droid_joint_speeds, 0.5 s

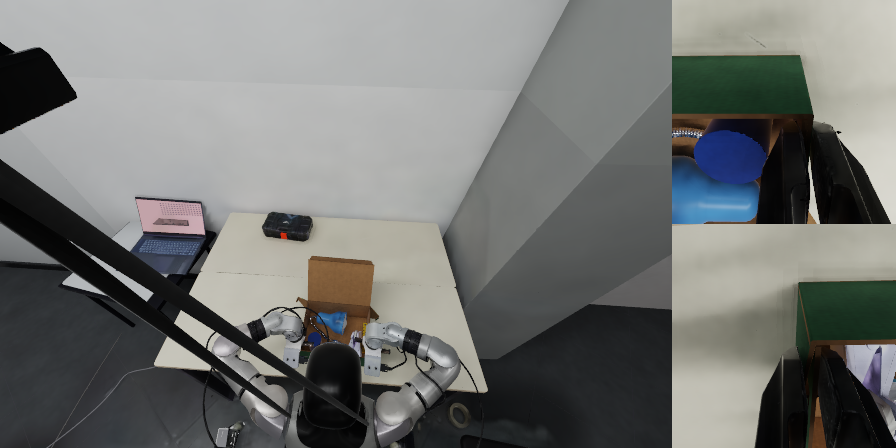R joints -88 -70 83 -25 -9 -23 74, 210 -119 91, -2 -1 -100, 6 100 -1, 9. L joints -87 72 -81 -17 12 -38 -71, 221 129 92, 0 0 -100, 5 100 0, 5. Camera -79 -15 1034, 69 4 -72, 5 -100 0

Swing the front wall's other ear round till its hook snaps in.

[0.00, 0.01, 0.00, 0.00, 0.00, 0.01, -0.02, 1.00, 0.00, 0.00, 0.00, 0.00, 0.00, -0.01, 0.00, 1.00]
